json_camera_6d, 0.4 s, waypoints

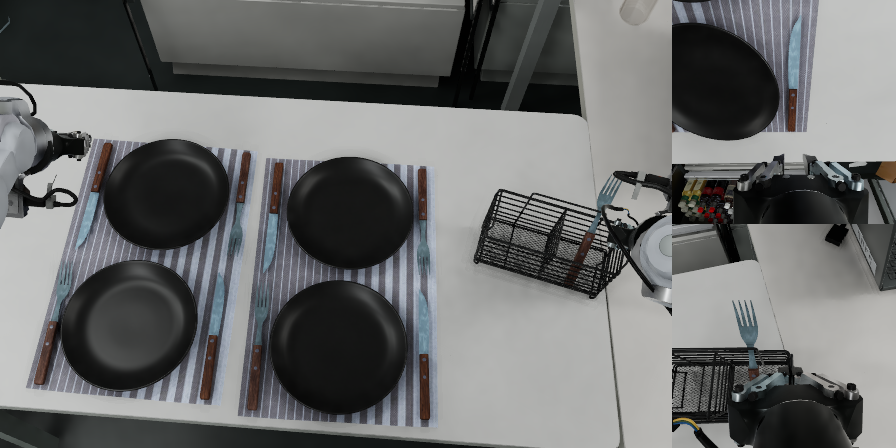R 429 26 1078, 14 1 99, 95 28 -13, 3. L -409 -136 1159, 5 -19 98, -100 -7 4, 25. Camera 1102, 0 -44 -90
{"right": {"position": [0.429, 0.026, 1.078], "rotation": [0.281, -0.959, -0.025, 0.950, 0.282, -0.135], "gripper": 0.003}, "left": {"position": [-0.409, -0.136, 1.159], "rotation": [-0.062, 0.979, 0.195, -0.997, -0.071, 0.040], "gripper": 0.025}}

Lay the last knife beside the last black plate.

{"right": {"position": [0.430, 0.027, 1.079], "rotation": [0.282, -0.959, -0.023, 0.949, 0.282, -0.138], "gripper": 0.030}, "left": {"position": [-0.411, -0.137, 1.159], "rotation": [-0.060, 0.979, 0.196, -0.997, -0.069, 0.040], "gripper": 0.025}}
